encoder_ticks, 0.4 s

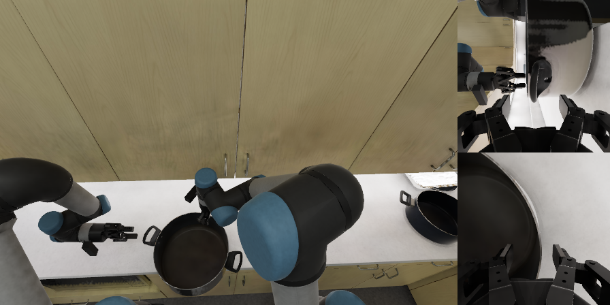R joints -151 -64 119 -144 -90 -28, 381 74 166, 0 0 -100, 84 -55 0, 50. L joints -149 -43 114 -80 -149 -98, 325 395 142, 1 -100 -8, 0 8 -100, 63. Camera -61 19 1074, 67 -3 -75, -2 -100 2
332,1315,3400,405,1020,1733,50,349,1564,3341,1132,351,931,63

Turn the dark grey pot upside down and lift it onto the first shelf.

325,1314,3401,405,1020,1720,50,349,1564,3341,1132,351,931,63
